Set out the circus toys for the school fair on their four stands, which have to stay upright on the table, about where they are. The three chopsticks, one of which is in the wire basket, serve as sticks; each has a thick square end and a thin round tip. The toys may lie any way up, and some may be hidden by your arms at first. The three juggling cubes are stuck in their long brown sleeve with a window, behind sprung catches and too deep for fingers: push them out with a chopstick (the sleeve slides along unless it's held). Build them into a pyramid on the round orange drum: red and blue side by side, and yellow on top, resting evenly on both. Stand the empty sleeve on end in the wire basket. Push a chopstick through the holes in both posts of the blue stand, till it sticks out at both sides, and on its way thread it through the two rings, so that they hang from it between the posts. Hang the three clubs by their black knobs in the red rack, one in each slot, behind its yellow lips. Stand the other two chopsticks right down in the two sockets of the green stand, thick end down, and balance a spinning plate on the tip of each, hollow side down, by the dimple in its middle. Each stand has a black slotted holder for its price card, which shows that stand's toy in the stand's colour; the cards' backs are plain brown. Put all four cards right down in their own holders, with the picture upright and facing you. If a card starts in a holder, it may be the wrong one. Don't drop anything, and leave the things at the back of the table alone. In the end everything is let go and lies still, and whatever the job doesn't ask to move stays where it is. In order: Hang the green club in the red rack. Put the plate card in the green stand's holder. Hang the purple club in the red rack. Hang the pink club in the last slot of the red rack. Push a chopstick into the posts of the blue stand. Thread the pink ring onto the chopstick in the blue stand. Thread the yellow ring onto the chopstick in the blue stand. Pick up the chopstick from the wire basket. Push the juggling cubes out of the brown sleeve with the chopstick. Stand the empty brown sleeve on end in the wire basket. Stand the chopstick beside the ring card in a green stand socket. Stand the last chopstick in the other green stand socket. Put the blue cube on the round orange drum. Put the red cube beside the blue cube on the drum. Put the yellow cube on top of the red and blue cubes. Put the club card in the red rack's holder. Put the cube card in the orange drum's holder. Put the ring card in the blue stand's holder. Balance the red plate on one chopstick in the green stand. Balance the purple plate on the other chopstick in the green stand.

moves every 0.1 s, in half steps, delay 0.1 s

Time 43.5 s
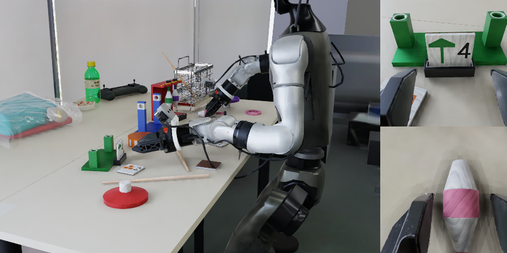C517 R510603625435576499499500600044e578552611 L463592512404525512513502599057e548580483

R499500497500500500471
R498500499500500500471
R500500500500500500485
R502500501500500500492
R502500501500500500492
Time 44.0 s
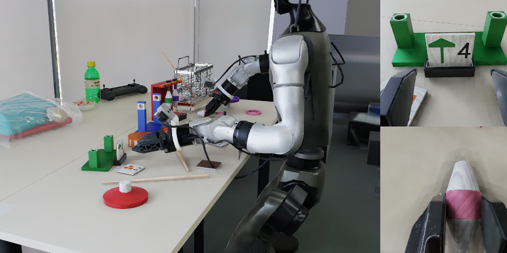C517 R509603625435576499498500600024e578552611 L463592512404525512513502599057e547580482

R502500501500500500492
R502478501504496498490 L504500505492512491474
R502454501506494497490 L507500508482524483474
R499452497516484496490 L512500519479530476486
R493460492522474494490 L515502525480530475500
R492472491528468491490 L523504532480530475500
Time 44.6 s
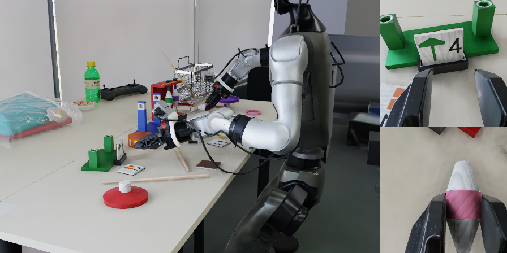C517 R509596625436577500492493599024e578548612 L464592514409536522527510596032e544577478

R494480494532468489490 L525504533478530474500
R494486494534470490490 L528504539478532474500
R491488495534470490490 L531506541478532471500
R490488494534470490490 L534508541478532471500
R489488496534468490490 L536508542477530473500
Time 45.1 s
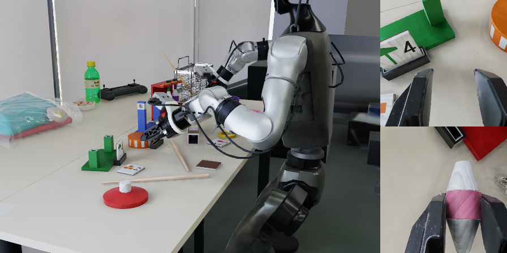C517 R506591623440580503467472590023e575543613 L469591523425555535552517584032e533573477

R487492495534470490490 L536510542475530472500
R485494494534470490490 L537510540475530472500
R484496491534470490490 L536512537476530470500
R483498490534468490490 L536512537476530470500
R483500490534468490490 L536512537476530470500e442452531
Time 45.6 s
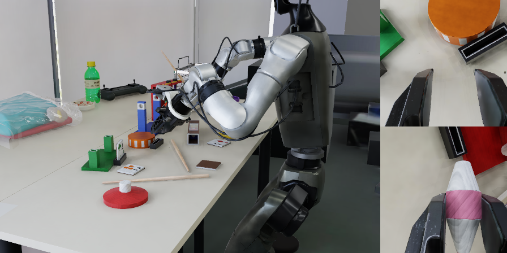C517 R502588621445583510445455570023e571541613 L475590534446574540574519565032e520568484

R480500491533468491490 L536512537473532471500
R479500488533468491490 L537512536474532469500
R477500489533468491490 L534512534476530470500
R477500489534468490490 L530512524476528470500
R477502489536468491490 L525510521476528470500
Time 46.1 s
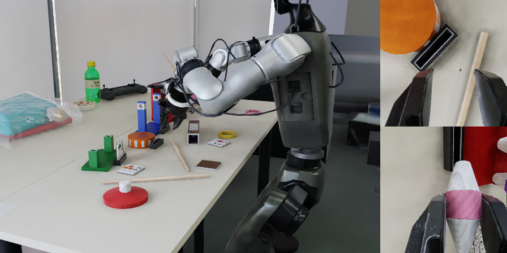C517 R498588618447583516428445542023e566541613 L482591543472589536591512540032e508555492

R477502491535470492490 L514506513476528474500e469414533
R476502493535470492490 L506506506476526474500e475412534
R475500492535468492490 L501510498484516484500
R475500492536468491490 L496510495493504492500
R476500490536468491490 L494500499
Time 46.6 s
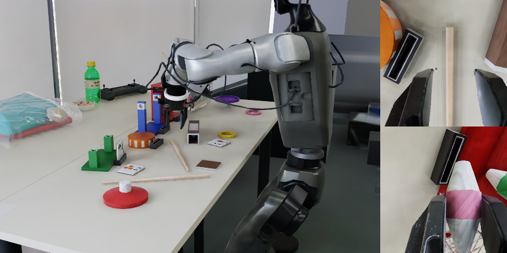C517 R492588615447582523418444509024e560540611 L486592546495597524598500519032e503540499

R476500490535468492490 L489492503
R476500493535468492490 L488490505
R475500492535468492490 L488490505e497480501
R475498492535470492490 L490490506e497476501
R475496492535470492490 L500496504
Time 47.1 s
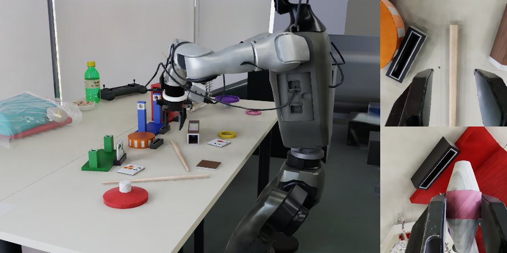C517 R487589612446579529416452475024e555539610 L485592546494597524598501520032e503539499

R476496493535468492490
R478496494535468492490
R478496494535468492490
R479494492535470492490
R485494498524480495490
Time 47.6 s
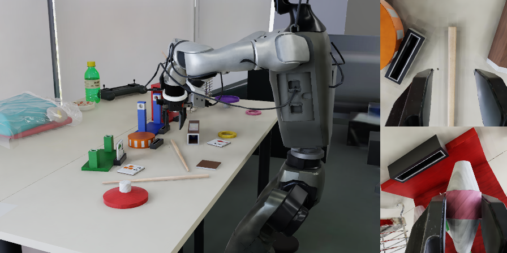C517 R483589609443575534423467445024e551538608 L485592546495597525598500520032e502537499

R487494499524478495490 Le499484502
R485492498528474496490 Le499482502
R482490494534468494490
R482492494534468494490 L501504498
R486494496535468492490
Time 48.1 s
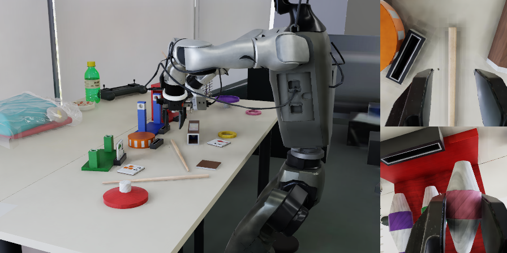C517 R481589608440571537435483426024e548537606 L485592546495597525598500520032e502535499

R488494500536468493490
R492494502525478496490
R493494500512490500490
R493492500
R493490500
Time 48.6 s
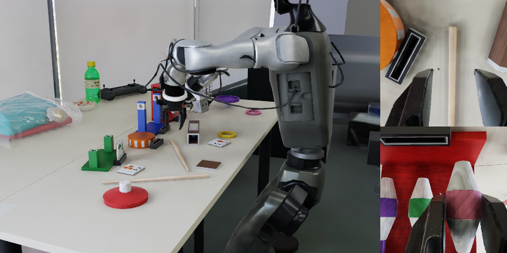C517 R481590607437567538447499415024e547536606 L485592546495597525598500520032e502535499

R493490500
R493490500
R493492500
R496496502
R497498501
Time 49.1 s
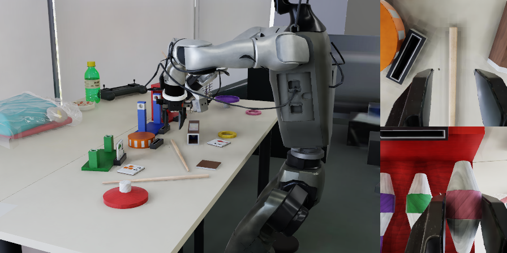C517 R480588607436567538448499415024e547535606 L485592546495597525598500520032e502535499

hold
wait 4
R496498502
R493498505
R492498507
R493500505
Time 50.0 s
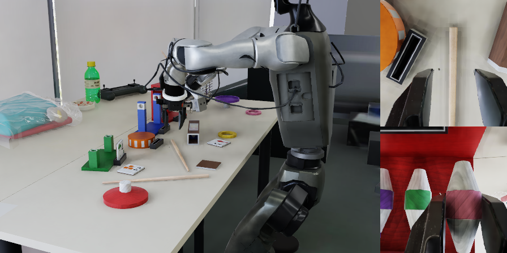C517 R479588608435566539448499415024e546535605 L485592546494597525598500520032e502535499

R493500505500502500490
R493500505
R492500507
R493500508
R493502505
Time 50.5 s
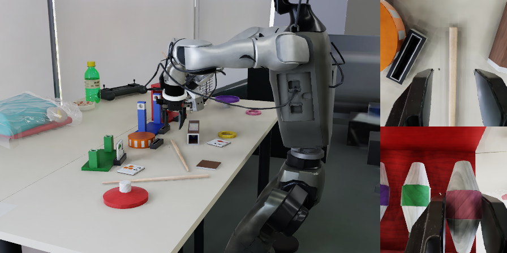C517 R477587609435565540448500415024e545535605 L485592546494597525598500520032e502535499

R494502503
R494502503
R494500506
R494500506
R494502506
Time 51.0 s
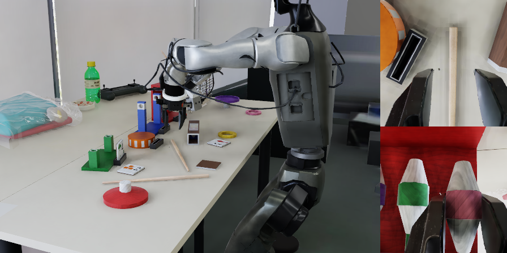C517 R475587610435565540448500415024e544536604 L485592546494597525598500520032e502535499

R494502503
R494502503
R494502503
R494502503
R494500503
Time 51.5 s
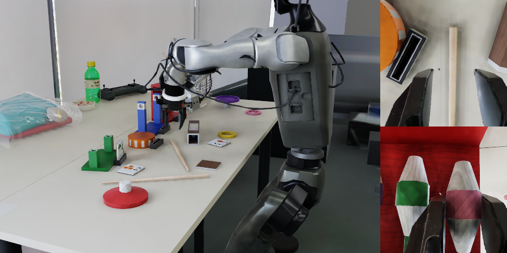C517 R473588611435565540448500415024e543536603 L485592546494597525598500520032e502535499

R493500505
R493500505
R493502505
R494502503
R494504503
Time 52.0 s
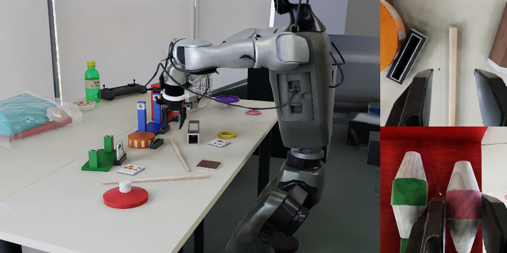C517 R472588613435565540448500415024e542536602 L485592546494597525598500520032e502535499

R496508502
R497514501
R501512498
R504510498
R504508498
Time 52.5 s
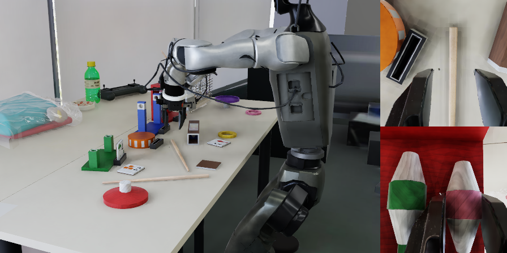C517 R471588613435565540448500415024e541537601 L485592546494597525598500520032e502535499

R504508498
R504508498
R504508498
R504506498
R503506499
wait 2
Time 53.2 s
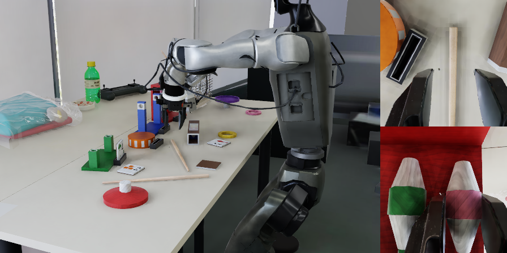C517 R471589613435565539448500415024e541537601 L485592546494597525598500520032e502535499

hold
hold
R499498502500500500514
R500498500500500500508
hold
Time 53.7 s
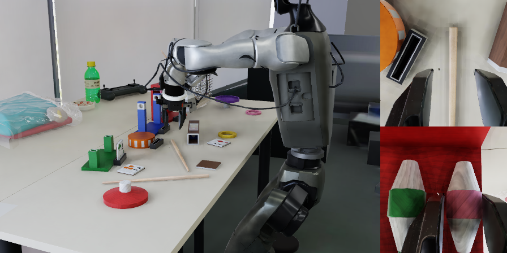C517 R471589613435566539448499415030e541537601 L485592546494597525598500520032e502535499

hold
hold
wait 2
L501520505
L503534511
L500540512
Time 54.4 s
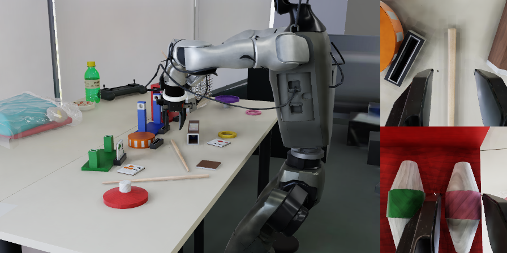C517 R471589612435566539448499415031e541537601 L485593547495597525598500520032e502536499

L496536507
L497532505
L498526503
L498522503
L499518502
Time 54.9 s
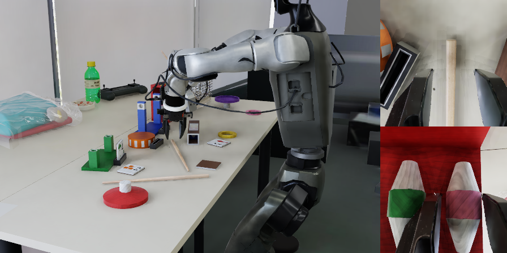C517 R471589613435566539448499415031e541537601 L485600549495597526598500520032e503540502

L501520503
L501520503
L501520503
L502514501
L503510499
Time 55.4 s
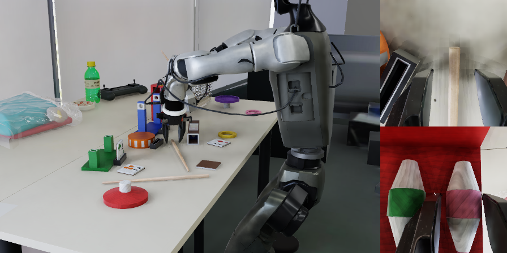C517 R471589613435566539448499415031e541537601 L485603550495597526598500521032e503541503

L503506499
L503506499
L503506499
L503506499
L504506498
L504506498
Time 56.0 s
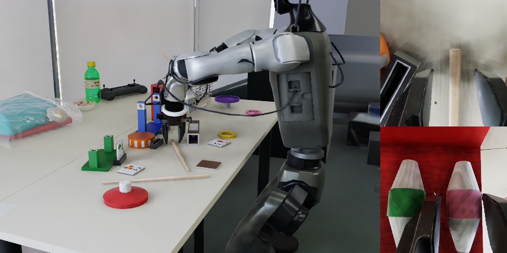C517 R471589613435566539448499415031e541537601 L484603550494596526598500521032e503542503

L504506498
L504504498
L504504498
L504504498
L504504498
L504504498499500497468
L504504498499500497468
L505504496498500496483
L506504497498500496494
L506504497498500496494
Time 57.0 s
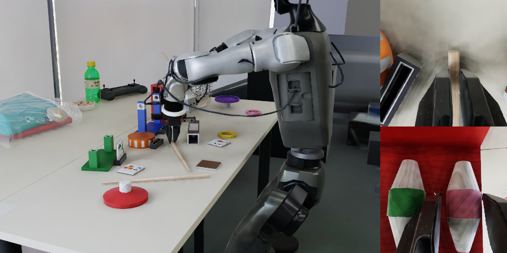C517 R471589613435566539448499415031e541537601 L484603550493596526598501521007e503542503

L505504499499502497494
L505504499
L505504499
L506504497
L506504497
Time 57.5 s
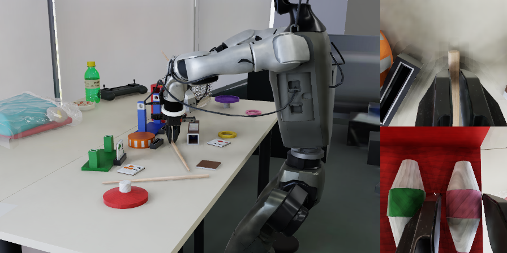C517 R471589613435566539448499415031e542537601 L484603550494596526598501520007e503542503

L506504497
L505504496
L505504496
L505504496
L506504497
R503496499 L507476511503500499494
R506492497 L508450523507498500494
R507490495 L504434549519496504494
R504490493 L491426571529496510494
R504490493 L490428577533496510494
R502494497 L489442558525496508494
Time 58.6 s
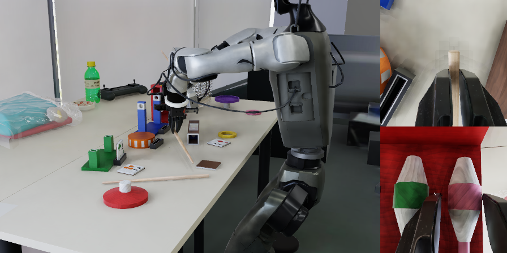C517 R472588612436566539448500415031e543536602 L486596556493594533598500522007e503540504

R502494497 L483436553527494509494
R502492497 L478424554527492509494
R504490493 L477412563531492511494
R503494495 L478428550524492510494
R503494495 L479426543525492508494
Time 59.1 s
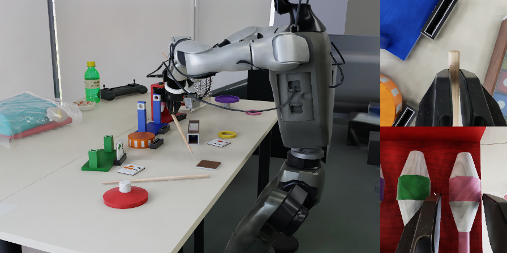C517 R474586612436566539448500415031e544535603 L483585567487587547597500526007e503538506

R503492495 L472416544528490507494
R503490495 L469404549530490508494
R503492495 L475422539524492507494
R503492495 L475422534524490507494
R503490495 L470414531526488506494
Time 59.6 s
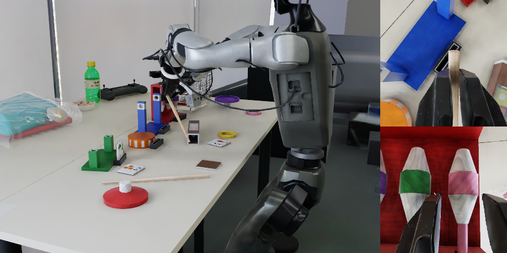C517 R475585611436566539448500415031e544534604 L479573574481580558595499532007e503534508

R504490493 L465400535531486506494
R503492495 L472420528524490507494
R503492495 L472420525525488505494
R505490496 L466412522526486506494
R506490494 L461398524529484505494
